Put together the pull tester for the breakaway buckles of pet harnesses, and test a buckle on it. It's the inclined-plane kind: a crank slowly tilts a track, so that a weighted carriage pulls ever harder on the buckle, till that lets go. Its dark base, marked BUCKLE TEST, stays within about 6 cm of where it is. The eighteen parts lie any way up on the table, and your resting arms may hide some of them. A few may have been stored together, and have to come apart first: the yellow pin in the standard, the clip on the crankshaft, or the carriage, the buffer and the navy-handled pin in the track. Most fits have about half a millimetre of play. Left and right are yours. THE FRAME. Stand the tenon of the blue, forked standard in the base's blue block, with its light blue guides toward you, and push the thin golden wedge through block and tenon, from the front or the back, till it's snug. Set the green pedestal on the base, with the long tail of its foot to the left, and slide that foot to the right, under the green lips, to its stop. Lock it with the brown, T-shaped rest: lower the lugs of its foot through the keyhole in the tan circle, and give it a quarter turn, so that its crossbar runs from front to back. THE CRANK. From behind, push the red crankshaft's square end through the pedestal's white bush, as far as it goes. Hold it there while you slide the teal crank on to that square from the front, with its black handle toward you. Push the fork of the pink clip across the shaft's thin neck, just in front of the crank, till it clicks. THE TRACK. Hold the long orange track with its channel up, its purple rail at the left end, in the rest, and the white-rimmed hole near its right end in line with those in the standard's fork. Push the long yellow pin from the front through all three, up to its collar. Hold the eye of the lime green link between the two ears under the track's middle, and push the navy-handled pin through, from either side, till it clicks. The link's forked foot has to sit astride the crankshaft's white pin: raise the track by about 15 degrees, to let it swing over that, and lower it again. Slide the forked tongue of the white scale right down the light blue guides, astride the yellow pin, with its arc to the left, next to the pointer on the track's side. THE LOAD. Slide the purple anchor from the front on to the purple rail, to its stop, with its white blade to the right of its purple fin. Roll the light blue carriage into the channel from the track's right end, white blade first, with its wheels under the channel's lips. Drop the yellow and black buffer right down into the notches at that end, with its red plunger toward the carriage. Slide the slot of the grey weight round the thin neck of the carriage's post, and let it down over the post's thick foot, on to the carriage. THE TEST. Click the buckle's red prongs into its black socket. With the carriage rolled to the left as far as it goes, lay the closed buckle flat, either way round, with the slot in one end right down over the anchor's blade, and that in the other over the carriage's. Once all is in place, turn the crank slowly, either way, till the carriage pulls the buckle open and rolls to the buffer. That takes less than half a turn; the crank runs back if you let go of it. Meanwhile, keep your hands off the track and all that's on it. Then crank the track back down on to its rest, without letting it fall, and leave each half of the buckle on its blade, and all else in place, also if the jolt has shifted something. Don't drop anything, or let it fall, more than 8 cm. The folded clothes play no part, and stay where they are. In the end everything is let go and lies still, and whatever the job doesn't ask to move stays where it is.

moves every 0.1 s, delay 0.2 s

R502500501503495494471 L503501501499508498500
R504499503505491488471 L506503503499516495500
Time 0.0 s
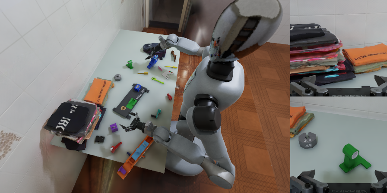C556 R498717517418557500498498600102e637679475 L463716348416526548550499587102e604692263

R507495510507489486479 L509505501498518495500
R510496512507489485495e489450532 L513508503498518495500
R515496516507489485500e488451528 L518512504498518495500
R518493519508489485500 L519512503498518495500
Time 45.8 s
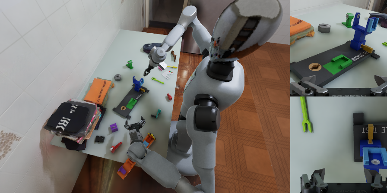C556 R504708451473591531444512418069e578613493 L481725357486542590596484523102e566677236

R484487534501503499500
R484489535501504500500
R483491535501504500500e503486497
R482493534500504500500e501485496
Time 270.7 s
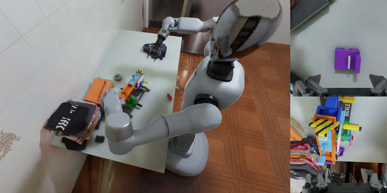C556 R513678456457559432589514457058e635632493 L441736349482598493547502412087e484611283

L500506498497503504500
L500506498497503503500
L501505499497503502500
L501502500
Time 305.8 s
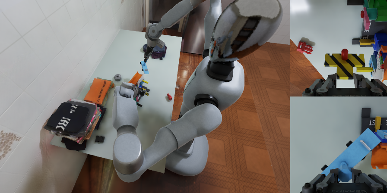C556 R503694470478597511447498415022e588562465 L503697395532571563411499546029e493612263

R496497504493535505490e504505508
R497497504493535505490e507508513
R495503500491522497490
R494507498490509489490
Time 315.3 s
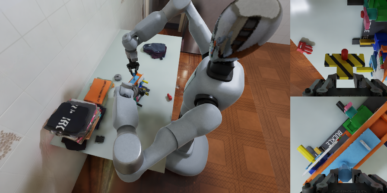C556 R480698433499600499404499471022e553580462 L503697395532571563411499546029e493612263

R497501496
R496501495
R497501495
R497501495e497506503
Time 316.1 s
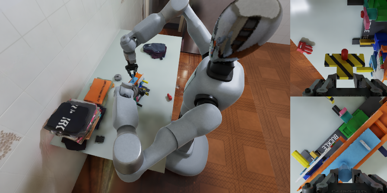C556 R478698429499600499404499471022e551584462 L503697395532571563411499546029e493612263

R497501495
R497501495
R496501494e496508503
R497501495e497509504
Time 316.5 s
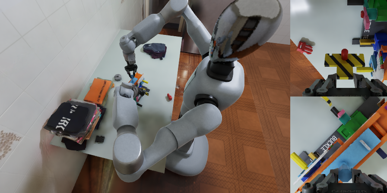C556 R477698427499600499404499471022e550584462 L503697395532571563411499546029e493612263

R497501495
R497501495
R497501495
R497501495
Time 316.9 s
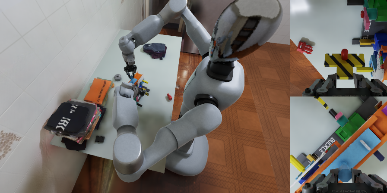C556 R476698425499600499404499471022e548586462 L503697395532571563411499546029e493612263

R496501494
R497501495
R497501495e497507502
R496501494e496508503
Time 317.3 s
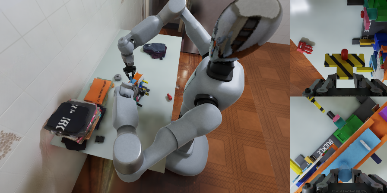C556 R475698423499600499404499471022e547587461 L503697395532571563411499546029e493612263

R497501495
R497501496
R496501494
R497501495
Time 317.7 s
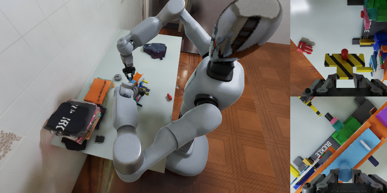C556 R474698421499600498404499471022e546589461 L503697395532571563411499546029e493612263

R497501496
R497501495
R497501495
R497501495e496507501
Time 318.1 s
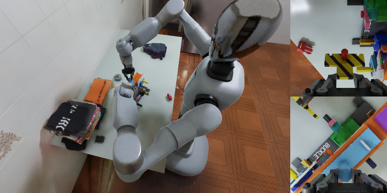C556 R473698419499600499404499471022e545589460 L503697395532571563411499546029e493612263

R496501494e496508501
R497501494
R497501496
R496501494
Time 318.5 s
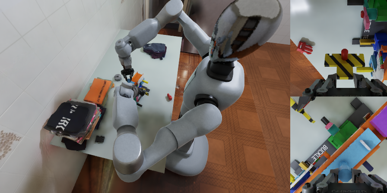C556 R471698417499600498404499471022e543591460 L503697395532571563411499546029e493612263

R497501495
R498501497
R498501498
R498501497
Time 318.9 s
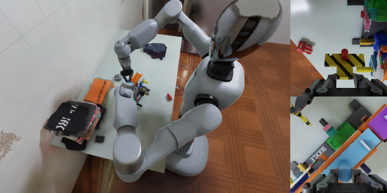C556 R471698415499600499404499471022e542591459 L503697395532571563411499546029e493612263

R498501497
R498501497
R498501497e498506502
R499501498e499506503
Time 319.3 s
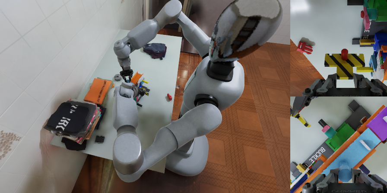C556 R470698414499600499404499471022e541592458 L503697395532571563411499546029e493612263

R499501498
R499501498
R499501498
R499501498
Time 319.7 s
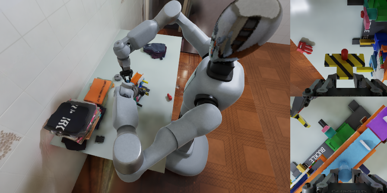C556 R470698414500600499404499471022e541593459 L503697395532571563411499546029e493612263

R499501499
R499501499
R499501499
hold
hold
R499501500500500500520
R499501500500500500520
R500501499500500500518
R501501500500500500506
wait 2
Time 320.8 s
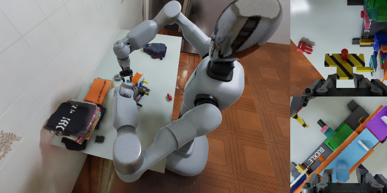C556 R469698414499600499404499471040e541593458 L503697395532571563411499546029e493612263

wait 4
R500485500
R500470500
R497463500499503502500
R495467502498507503500
R495478508496513503500
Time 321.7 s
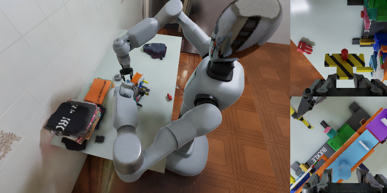C556 R470692414500600499404500472041e543590459 L503697395532571563411499546029e493612263

R494485511494517504500
R492495519494518504540
R491500522494518504540
R490508526494518503540
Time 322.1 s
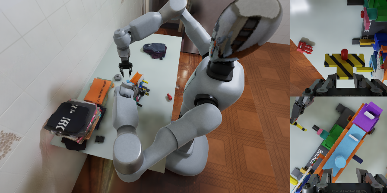C556 R468685418495600493401494492046e548588463 L503697395532571563411499546029e493612263

R490513529494517503528
R490517531495516503517 L493499511
R490518531495515502508e508510513 L485498523498500502490
R490520529495514502500e505509509 L483494531498500503490
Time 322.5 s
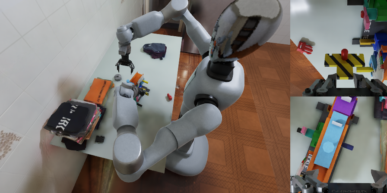C556 R464688428487598487402489517094e553593471 L503697396532571563411499546029e492612264

R489521531496513502500 L485491533
R490522529496512502500 L488490534
R490523528497512502500 L489490534499499501490
R490523527497512502500 L490489534
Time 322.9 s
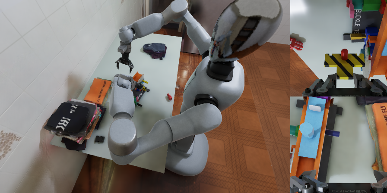C556 R459696439481597484407488536099e555598476 L498694407531573561412498547029e487609276

R490523527496511502500 L490488534
R490523527496511502500e500512504 L491489533
R490524526496511502500e499511503 L492488534e493503530
R491525527497511502500 L492488534e494504530
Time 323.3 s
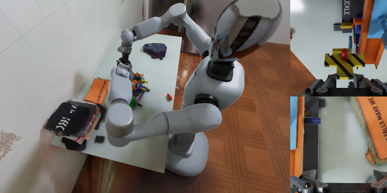C556 R455705450476595482415488551099e556606480 L495690421530574561412498547029e483607289

R491526526497511501500 L493488535
R491526526497511502500 L493490535
R489525525497511502500 L495492535501500499490
R491526525496511502500 L496499535
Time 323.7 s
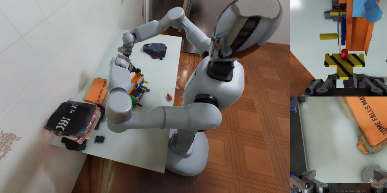C556 R452716460471594482424489564099e556612481 L493685434530574561412498547029e481608301

R490526524496511503500 L496504535501500498490
R491527524496512502500 L500515527501500497490
R491527524496512502500e496518499 L500524520502499498490
R491527523496513503500e496518499 L501533510
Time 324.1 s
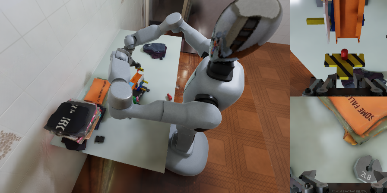C556 R448726469465592482435490575099e556621483 L493686448533572561412500547029e480610313

R493526522497512502500 L502532505
R496519514498508501500 L500522502500500499490e498518503
R494513511498508502500 L499509501e499512501
R493511508497509502500 L499500501
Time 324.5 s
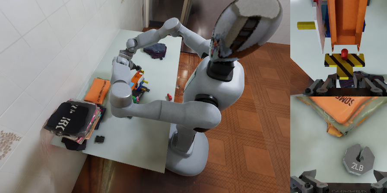C556 R445737477460590483449493586099e555628483 L493697452533571562412500547029e479617318

R497513509497508501500 L498498501
R497510509498507501500
R496507507499505502500
R497505505498506502500
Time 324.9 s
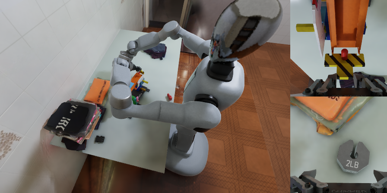C556 R444742480457589485458495591099e555633483 L493699452534570562412501547029e479619318

R498505504497508502500e500501500
R499506504497508501500e500500500
R500507504499507501500
R497505503498507501500
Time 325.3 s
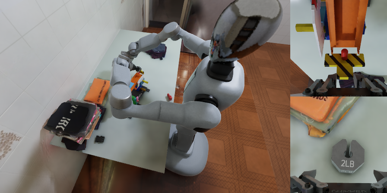C556 R443745482453587486468498595099e555635483 L493698452534570562412501547029e479619318

R500503500498503501500
hold
R499499501
R498499500
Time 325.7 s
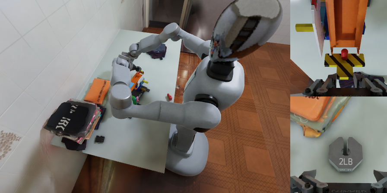C556 R443747483451586488474499597099e556636483 L493698452534570562412501547029e479619318

R498499500
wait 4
L500503500499499500490
L499505501499499501490
L500505501
L501505499
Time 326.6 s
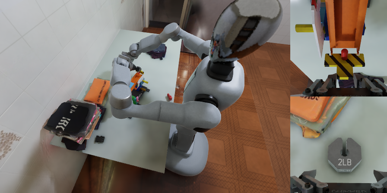C556 R442746483451586488474499597099e556636483 L493699452533571562411501546029e479619318

L500506499
L501506499
L501506499
L501506499
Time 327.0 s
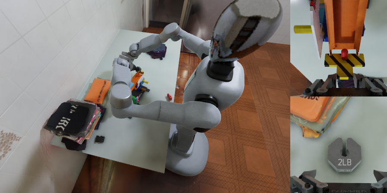C556 R442746483451586488474499597099e556636483 L492700452532571562411500546029e479619319

L501506499
L500505500
L500506500
L500507499e499510499
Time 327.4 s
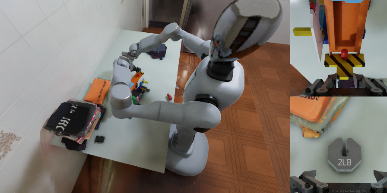C556 R442747483451586488474499597099e556636483 L493702452532571562411500546029e479621319

L501508499e499510498
L500506499
L499505499
L499505499
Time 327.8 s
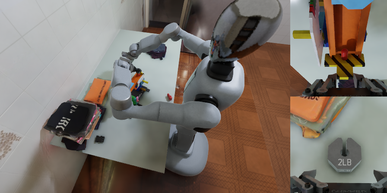C556 R442747483451586488474499597099e556636483 L493704452533571562411500546029e479623319

L500506499
L500506499
L500505499
L500504499
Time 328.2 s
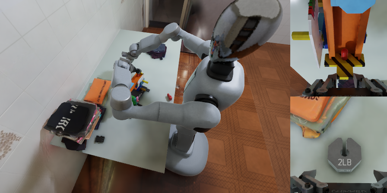C556 R442747483451586488474499597099e556636483 L493705452532571562411500546029e479624319

L500503499
L500503499
L500502499
L500502499
L500502499
L500502499
L500502499499500500520
L500502499499500500520
L500502499499500500518
L500497501501500500505
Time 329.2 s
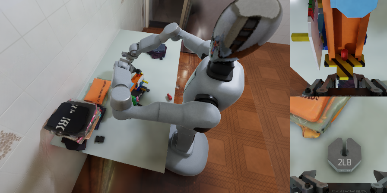C556 R442747483451586488474499597099e556636483 L493706452532571562411500546037e479624319

L500497501
L500498501
hold
hold
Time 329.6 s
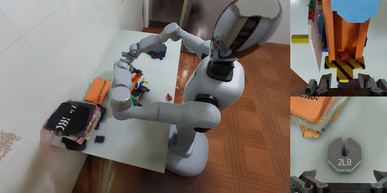C556 R442747483451586488474499597099e556637483 L492706452532572562411500546048e479624318

hold
R490504498500501499494 L496489491
R479508496501501499494 L491479482
R477514494500500500495 L487475482500493496500
R482519497 L490480485500488491500
R486523501 L492486484501486489529
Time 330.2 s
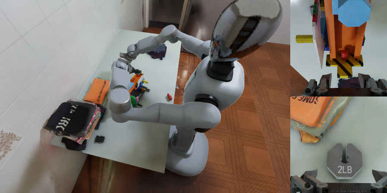C556 R437749481451586488474499597094e551639479 L490701448532571563410501544048e478622313

R486524500 L490486485502485489529
R492516501 L491488484502485489521
R497509503 L491488484502485489506
R498504504 L491489483502485488500
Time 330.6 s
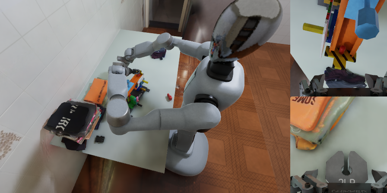C556 R431757480451586487474500597093e544647471 L485694442528565571404515524074e479624301

R498504501 L490489483503486488500
R500503500501500500460 L489490483503486489500
R501501501501500500460 L488491483503485489500e508502471
R501501499500500500460 L489491482504486489500e509502471
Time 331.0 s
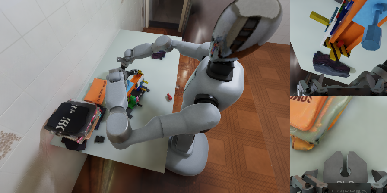C556 R430759480451586488475499597088e542650468 L480689436521557579405530504077e481627287

R501500500500500500460 L488492481504486489500
R501499500500500500460 L489494482504487489500
R500500500500500499460 L492494486504489491500
L493496489503491493500
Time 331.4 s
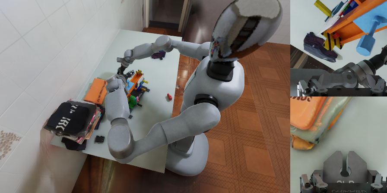C556 R430759480451586489475498597070e542650468 L474684429512549586412546486077e484629276

L498498494501496497500
L498498495501496497500
L496497494502495497500
L495499493502495497500
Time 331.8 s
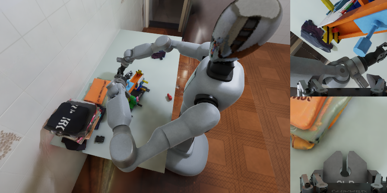C556 R430759480452587488475499597070e542650468 L471683425506545589418553478077e487631270

L497499494502496497500
L496498494502496497500
L496498494501496496500
L497499496501497497500
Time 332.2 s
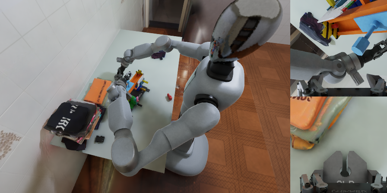C556 R430759480452587489475499597070e542650468 L469682423502543590422557475077e489632266

Re498495500 L499499498
Re498495500
hold
hold
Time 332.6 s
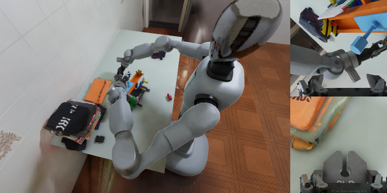C556 R430759480451587488475499597070e541650468 L468681421500541591425560473077e490633265

hold
hold
R501490500 L493499491503493495500
R501480500 L486497483505486491500
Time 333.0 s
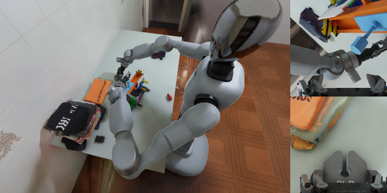C556 R430759480451587489475499597070e541649468 L468681421500541591425560473077e491633264

R499471499499498501490 L485500478506485490500
R494464498499497503490 L489497480507486490500
R495464497500495503490 L487500478507485490500
R498467495500494502490 L488499478507486491500
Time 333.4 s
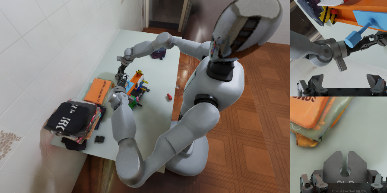C556 R432754480453587488473499596070e543644471 L462680415488535593439571465077e495635257

R499468492499493502490 L488501477507486491500
R500468491499493502490 L488501477507485491500
R502469490500494502490 L488504477507485491500
R502469489500494502490 L489504477508486491500e515509486
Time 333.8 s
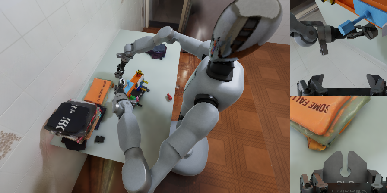C556 R434745478454587484465499594070e546636475 L455679405471527592457582462077e502637249

R503470487499494502490 L488505476509486491500e514509487
R504471487499495502490 L488505476509486491500
R505472487499495502490 L489507476508486491500
R505472486499495502490 L489508476508486492500
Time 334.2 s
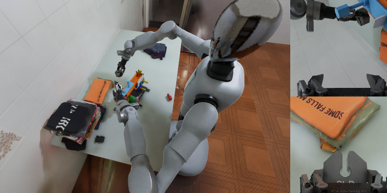C556 R437737474455587480458499591070e549629479 L448681394454521586477591466077e507639244

R505472485499495502490 L489509476509486491500
R505472484500495502490e508476503 L489510476509486491500
R506473484500495501490e507476502 L490511475509486491500
R506473484499495502490 L491512475510487491500
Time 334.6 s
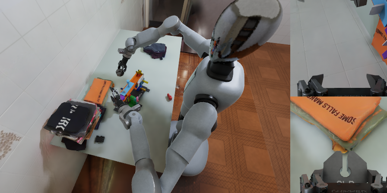C556 R441729469456587477452499588070e554622482 L442684384439517577495597475077e511641242

R507474485499495502490 L490513476510487491500
R507475485499495502490 L490514476510487491500
R507474483499495502490 L491514477511488491500e507512497
R508474483499495501490 L492515477511488491500e507513498
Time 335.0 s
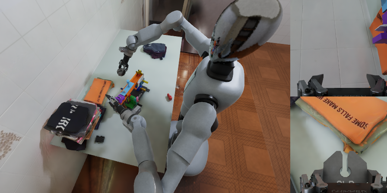C556 R446722463458587474446499584070e557615483 L437689372426516566512599490077e513643240

R508476483499495501490e508479500 L491516476511488491500
R508476483499495502490e508479499 L492517477511488491500
R508476482500495502490 L492518478511489490500
R509477481499495502490 L493518479512489490500
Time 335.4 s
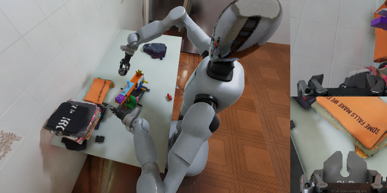C556 R451716457460587471440499580070e561610484 L434695362418516554525596510077e515647240

R509478481499495502490 L493518479512489491500
R510479482499495501490 L494519480512489491500
R510479481499494501490 L494519480512489491500
R510479481499494502490 L495519480512489491500
